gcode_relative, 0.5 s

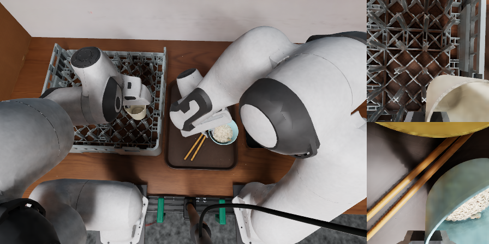R 256 -78 60, -50 -34 -79, 25 -94 24, 3. L 318 230 204, 0 -7 -100, 0 -100 7, 3. Camera 15 27 911, 32 0 -95, 0 -100 0

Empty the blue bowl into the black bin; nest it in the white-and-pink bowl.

T1 G91 G1 X-0.1 Y0.2 Z37.5 A0.0 B0.0 C0.0 S0.0
T2 G91 G1 X0.0 Y0.0 Z0.0 A0.0 B0.0 C0.0 S0.0
